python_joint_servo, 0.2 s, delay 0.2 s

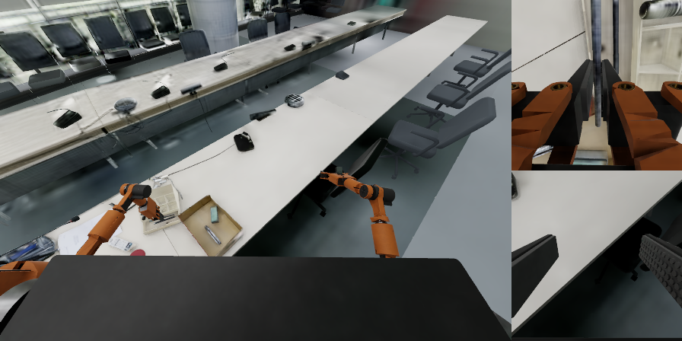R joints 112 -78 -85 -77 17 52 -8, 625 -395 297, 76 1 -65, -2 -100 -3, 73. L joints -98 -75 98 -74 -15 78 -113, 437 538 116, 5 2 -100, 95 32 5, 7. Torso joints 240. Base. Camera 58 0 1043, 61 0 -79, 1 -100 0
right.servo_j([1.959, -1.355, -1.490, -1.347, 0.303, 0.905, -0.132])
right.gripper.move(0.073)
left.servo_j([-1.711, -1.315, 1.716, -1.293, -0.253, 1.358, -1.965])
left.gripper.move(0.007)
torso.move(0.240)
base.move(0.000, 0.000, 0.000)

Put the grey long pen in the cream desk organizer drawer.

left.servo_j([-1.741, -1.305, 1.695, -1.153, -0.267, 1.252, -1.963])
left.gripper.move(0.000)
